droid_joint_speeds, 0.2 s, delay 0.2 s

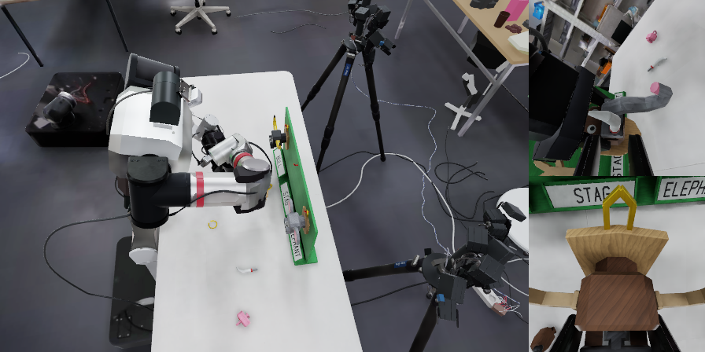R joints -97 -22 98 -105 -60 78 30, 247 21 176, 21 -8 -97, -9 -99 6, 57. L joints 9 38 -22 -103 128 45 -91, 188 85 192, 34 -92 -19, -57 -4 -82, 23. Camera 231 -695 1285, 7 57 -82, 99 -13 0

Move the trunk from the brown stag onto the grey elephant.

[0.00, 0.00, 0.00, 0.00, 0.00, 0.00, 0.00, 0.81, -0.05, -0.04, -0.04, 0.03, -0.03, -0.03, -0.01, 0.73]
